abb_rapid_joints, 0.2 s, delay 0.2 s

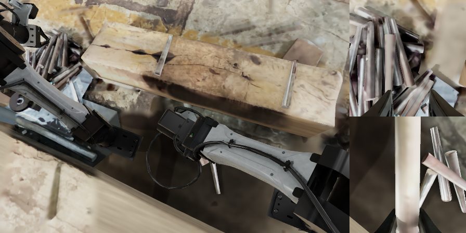R joints 79 111 70 -44 1 30, 70 42 161, 4 8 -100, 76 -65 -2, 20. L joints 65 115 79 -40 19 50, 225 670 189, 38 7 -92, 22 -98 1, 36. Camera -10 5 862, 20 18 -96, 36 -93 -10
T_ROB_R: MoveAbsJ [79.4,111.1,70.0,-43.9,1.3,30.0], vmax, fine, tool0;
T_ROB_R: g_MoveTo 19.9;
T_ROB_L: MoveAbsJ [65.2,114.7,78.8,-40.2,18.6,50.1], vmax, fine, tool0;
T_ROB_L: g_MoveTo 36.0;

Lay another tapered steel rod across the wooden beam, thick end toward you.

T_ROB_R: MoveAbsJ [59.9,103.5,80.4,-66.0,0.8,34.8], vmax, fine, tool0;
T_ROB_R: g_MoveTo 0.0;
T_ROB_L: MoveAbsJ [46.8,91.3,65.1,-53.5,9.9,38.6], vmax, fine, tool0;
T_ROB_L: g_MoveTo 36.9;
